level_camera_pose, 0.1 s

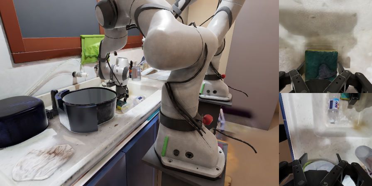R 122 222 1171, 8 99 12, -86 1 51, 81. L -143 488 1033, -10 99 8, 62 0 78, 88. Camera 384, 0 35 94, 100 1 0
R530556543508599512414501551081 L464622508490599508562500578088

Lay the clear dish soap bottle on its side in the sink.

L465621507491599507563500578088
